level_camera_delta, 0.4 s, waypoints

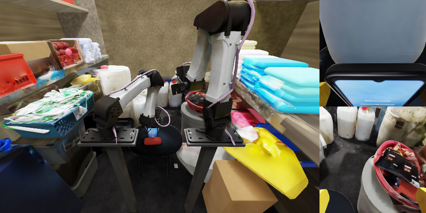R 153 296 692, 17 42 89, 96 -27 -6, 94. L -64 591 689, -8 65 76, 100 1 9, 94. Camera 1114, 0 53 85, 100 0 0

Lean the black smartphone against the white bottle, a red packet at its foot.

R500500500500500500501 L506422462499501500501
